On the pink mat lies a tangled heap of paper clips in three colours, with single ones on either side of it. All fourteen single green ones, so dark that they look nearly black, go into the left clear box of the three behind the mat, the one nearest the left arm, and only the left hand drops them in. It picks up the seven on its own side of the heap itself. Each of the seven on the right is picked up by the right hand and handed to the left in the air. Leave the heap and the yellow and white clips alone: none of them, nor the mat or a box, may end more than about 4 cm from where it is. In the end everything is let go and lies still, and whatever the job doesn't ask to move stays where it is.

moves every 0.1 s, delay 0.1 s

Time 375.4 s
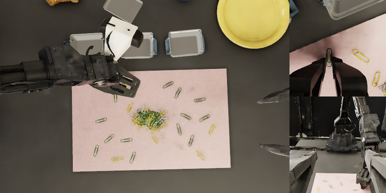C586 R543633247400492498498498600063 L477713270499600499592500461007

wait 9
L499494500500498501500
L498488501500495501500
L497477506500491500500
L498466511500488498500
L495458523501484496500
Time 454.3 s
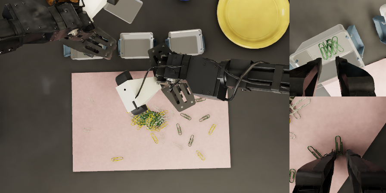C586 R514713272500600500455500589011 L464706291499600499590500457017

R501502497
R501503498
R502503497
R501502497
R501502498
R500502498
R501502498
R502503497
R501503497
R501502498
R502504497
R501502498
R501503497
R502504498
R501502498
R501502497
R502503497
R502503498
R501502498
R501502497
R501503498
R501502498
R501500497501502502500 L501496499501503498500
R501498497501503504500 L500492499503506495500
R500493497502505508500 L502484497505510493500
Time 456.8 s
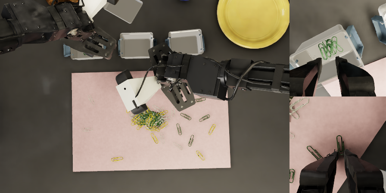C586 R514713272499600501456499590008 L465705291501600500590499456017

R500487497502506510500 L503479496506512491500
R499481496502506512500 L506475491506514491500
R497475496502506513500 L510472487506516491500
R493469496502506514500 L513472483507517491500
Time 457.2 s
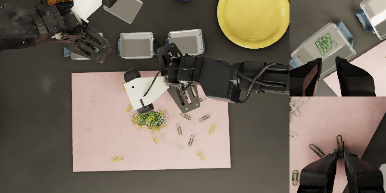C586 R516712271491600502462494593008 L467697291512599506582493443017

R491466495502506515500 L516473481507518491500
R491467493502505515500 L518476479507519491500
R490466493502505516500 L519478477507519491500
R491467493501504516500 L520480477507519491500
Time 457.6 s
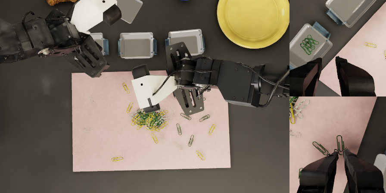C586 R515705271478597505471489595008 L472686285526596511567490426017

R491466493501504516500 L522481475508519491500
R491467493501505515500 L523483475508519491500
R491467492500505515500 L524484475508519491500
R492467491500504516500 L526485475508519491500
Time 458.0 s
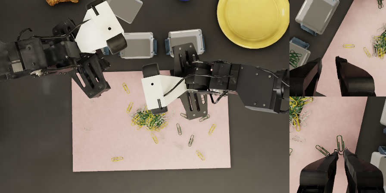C586 R514698269465593507479484597008 L480678277540591513547491412017

R492467492500504516500 L527486475508518490500
R492467492500504516500 L529487475508518490500
R491468492499504515500 L529488477508517490500
R493475494500502511500 L522491484506511493500
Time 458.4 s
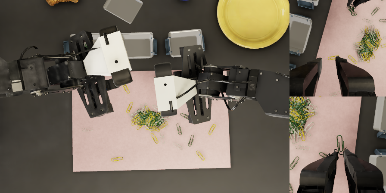C586 R512691267452587509487483598008 L488674270552585511526497404017

R494478494499502510500 L521494486505509493500
R494477493499502511500 L520498488505509494500
R494477493499502511500 L521499487505509494500
R494479494500501509500 L517502490504507496500
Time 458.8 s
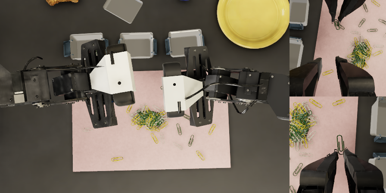C586 R512686266445583510492483598008 L494671265561579510515501401017

R494481495499501509500 L515503492504507495500
R495483495499501509500 L514505494504506496500
R494483495499502509500 L513507494504506496500
R495483495499502509500 L511509493504506497500
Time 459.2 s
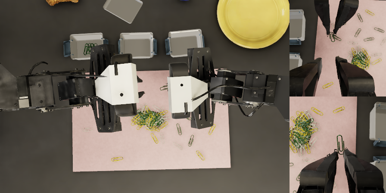C586 R511684266440579510495483598008 L499669264567574510508506401017

R495483495500501508500 L508510494503504498500
R495483496499501509500 L507512494503505497500
R495483495499502510500 L507514495505506496500
R495485496499501508500 L505513496503504497500
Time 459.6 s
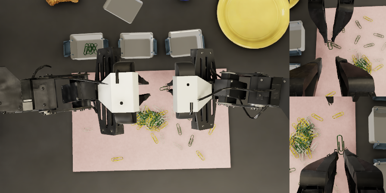C586 R511682265435575511498485599008 L501669263572569510503511401017

R496487496500500506500 L502512497
R496488497500499505500 L501511497
R496488497500499504500 L501511497
R496489497500500503500 L501511497
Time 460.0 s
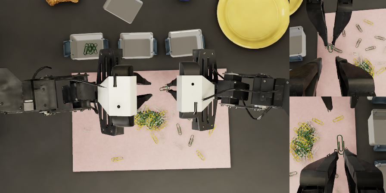C586 R511682265433573511500485599008 L502670263574567510501513401017

R496489498500500503500 L501510497
R496491497 L500508497
R496492498 L500505498
R497494499 L500503499
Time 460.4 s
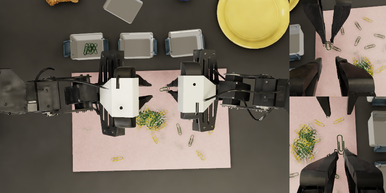C586 R510680264432572510500486599008 L502672262573568509501513401017

R497495500
R498496501
R498498500
hold
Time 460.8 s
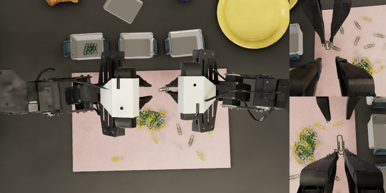C586 R510679264431572510500486599008 L502672262573568509501513401017

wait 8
L504503502
L507505503
L509503504
L509502504
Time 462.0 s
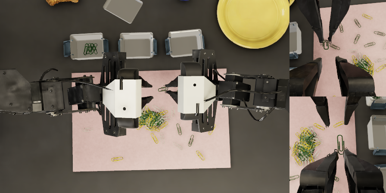C586 R510679264431571510500486599008 L503675262572569509500513401017

L510499504
L510499504
L510499504
L509499504
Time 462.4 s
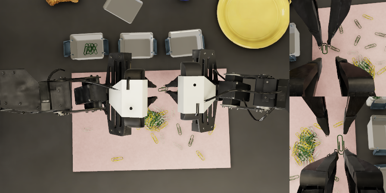C586 R510679264431571510500486599008 L505677262572569508499513401017

L507496504
L506494503
L505493503
L504493503
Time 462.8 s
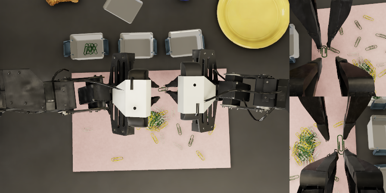C586 R510679264431571510500485599008 L506678262572569508499513401017

L503494504
L504493504
L503493503
L501496502
L500498502
hold
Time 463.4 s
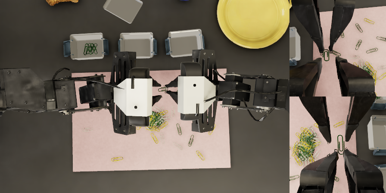C586 R510679264431571510500485599008 L507677262573568509500513401017

hold
hold
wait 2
L500500501500499500489
L500499501500499500489
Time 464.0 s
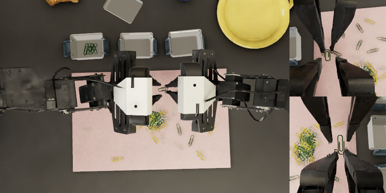C586 R510679264431571510500485599008 L507677263573568509500513401015

L500499502500499500494
L500499500
hold
hold
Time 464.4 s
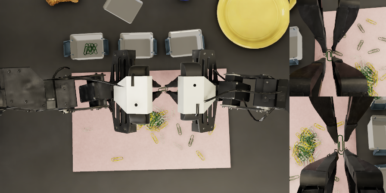C586 R510679264431571510500485599008 L507677263572568510501513401007

hold
R500500500500500500511
R501500500500500500511
R502499500500500500508 L498499500
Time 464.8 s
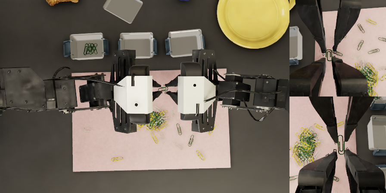C586 R510679264431571510500485599013 L507677263572568510502513401007

R503498500 L496496499
R505498499496504499500 L490496501
R508498499493508497500 L485497502499499502500
R509501498488512496500 L480501506499497504500
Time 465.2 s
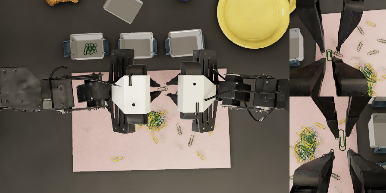C586 R511680264432573510503488599018 L506674263573568510502512401007

R509503499487514496500 L476505509498495505500
R506504499486516496500 L475507512498495505500
R505506500486517495500 L475509513498495505500
R504508499486517494500 L475512514498495505500
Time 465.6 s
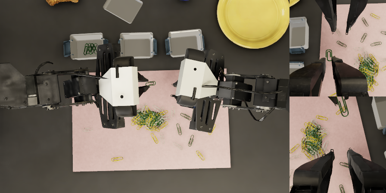C586 R514682264439578509521504598018 L500673266570570512506511401007

R503512500486517494500 L476513513498494505500
R502513500487517493500 L476514513497494505500
R502513500487518493500 L477514513497494505500
R503513500488518493500 L477516514497494506500
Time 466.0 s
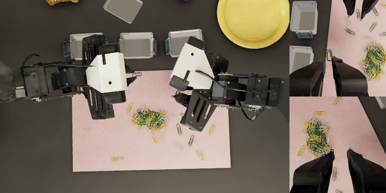C586 R515686263447584508542518589018 L493675271567573515513508401007

R502513500488518493500 L477518513498494506500
R502513500489519493500 L478517513497494505500
R502512501489519493500 L477518512497494505500
R502513501490519493500 L478518513497493505500
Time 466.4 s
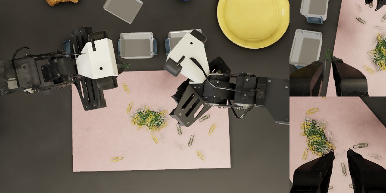C586 R516690263456589506563526573018 L487678276563576518520506402007

R502513501491519493500 L478519512497494506500
R502512502491520493500 L478520512497494506500
R502512501492520493500 L479520513497493505500
R502513501492520492500 L479521511497493505500
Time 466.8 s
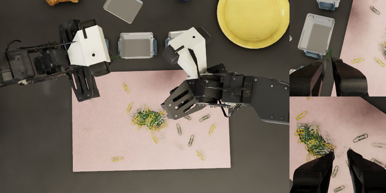C586 R516695262465593505581528551018 L481682281558579520527504404007

R502513501492519492500 L479522511497493505500
R502512501493519492500 L480522511497494505500
R502512502494521492500 L481523511497494505500
R503512503494521492500 L481525510496493505500
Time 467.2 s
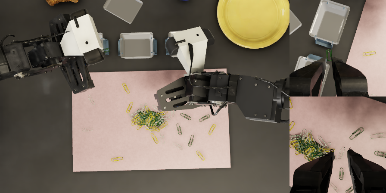C586 R516700262475597503594524526018 L476686285554581523535503406007

R502512501495520492500 L481527510496493506500
R502512502495521492500 L481529509496494506500
R503512502496520492500 L482530508496495506500
R502508502498513495500 L486525504497496505500
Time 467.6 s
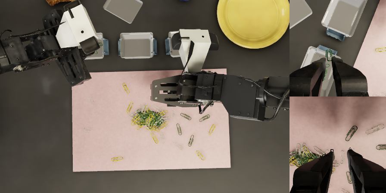C586 R517704262484599501599516499018 L472691289550583524542501409007

R502506502498512495500 L489524502497497505500
R502506502498513495500 L490524501497498505500
R502506502498512495500 L489524502497498505500
R502504502499509496500 L490520501497498504500
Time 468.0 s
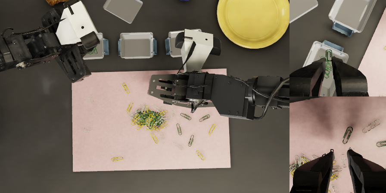C586 R517707262490600500598510483018 L470696291547585524546500411007

R502503502499509496500 L490519499497498504500
R502503502499511495500 L491519498497499504500
R503504502499513494500 L491520498497499505500
R503503502500510496500 L492518498498499505500
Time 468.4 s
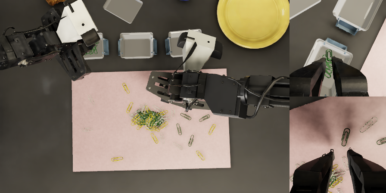C586 R517709262495600500595505470018 L469698292546586524548499412007

R502501502500510496500 L492517498498499504500
R502501502500512495500 L493516497497499504500
R503501502500509496500 L493515497497499504500
R502499501500504498500 L493513497498500504500
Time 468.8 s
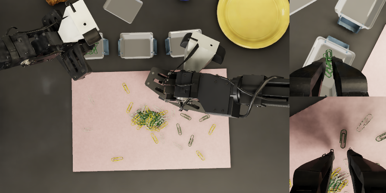C586 R517710262500600499590500457018 L469701292544587523549499413007

R502499501 L494510498498500503500
R502499502 L493511498498500504500
R502499501 L494510498499500503500
R503499502 L495508498
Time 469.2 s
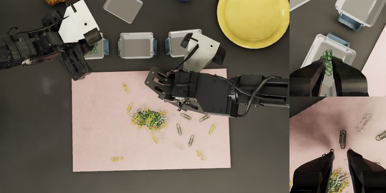C586 R517710262501600499590499456018 L468702292542588523549499413007

R503499502 L497505498
R502499501 L498504498
L498503498
hold
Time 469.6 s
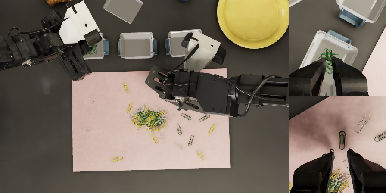C586 R517710262501600499590498456018 L467703291541588522549499413007

hold
hold
hold
R500502499 L500500500500500500519
R501506499 L500500500500500500519
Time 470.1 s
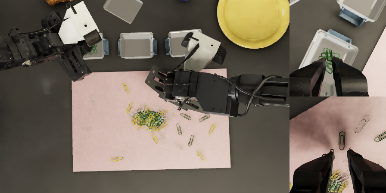C586 R517710262501600499590498455018 L467704291541588522549499413010

R502508499 L500499500500500500512
R503509498
R503510498
R504513498
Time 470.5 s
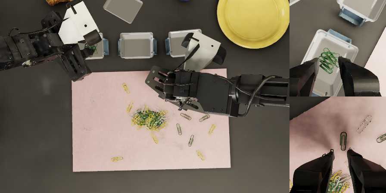C586 R517710262500600499589500455018 L467704291541588522549499413024

R504512498
R504510498
R504508499
R504507499
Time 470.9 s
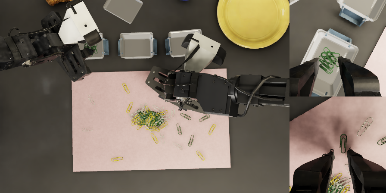C586 R517712262500600499589500455018 L467704291541588522549499413024

R503505499
R502503499
hold
R501502499
hold
R501502499500500499489
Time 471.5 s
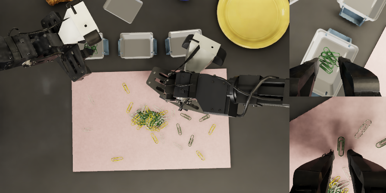C586 R518713262501600499589499455018 L467704291541589522549499413024

R501503499500500499489
R501503499500500499495
R501503500
R501503499
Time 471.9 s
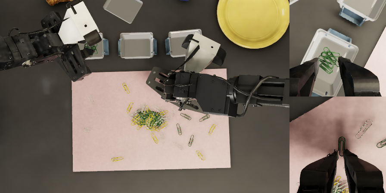C586 R517713262500600499589499455008 L467704291541589522549499413024

R501503499
R501503499
R502503500
R502503499
R502503499
R501503499
R501503500
R502503499
R502503499
R501503499
R501503500
R502503500
R502503499
R501501500500495501500 L501497500
R501499499500489503500 L500494500501501499500
R500495499501483506500 L502488499502502498500
R500491500502480508500 L504483497503503497500
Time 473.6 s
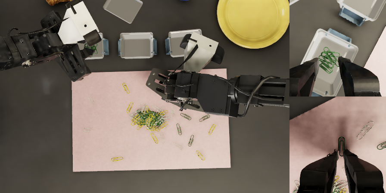C586 R517713262499600500593501463008 L467703291541588523549499413024

R500488500503478508500 L505480494503505497500
R498483500503478509500 L508477490503506497500
R496479501504478510500 L510476489503506497500
R492474501505478512500 L512476487503507497500
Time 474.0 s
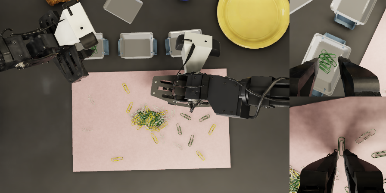C586 R519712262492600501599508488008 L468697290545586523545500411024

R492474501505479511500 L514476487503508497500
R491474501506478511500 L513477486503508497500
R493475501506478511500 L514478486503508497500
R492474501507478511500 L515478485503508496500
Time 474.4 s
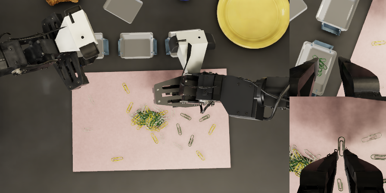C586 R518707262482598502597517516008 L472690286549584522538502407024

R492474501507479511500 L516479485503508496500
R492474501508479511500 L516479484503508496500
R491474501508479511500 L516480484503508497500
R492475501509479511500 L517479484503508496500
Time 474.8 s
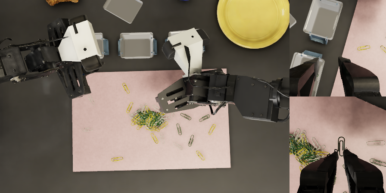C586 R517702263472596504588524542008 L476684281554582520530503405024

R492475501509480511500 L517480484503508496500
R492475501510480511500 L517480484503508496500
R491475501511480511500 L517482483503507496500
R492475501511480510500 L518482482503508496500
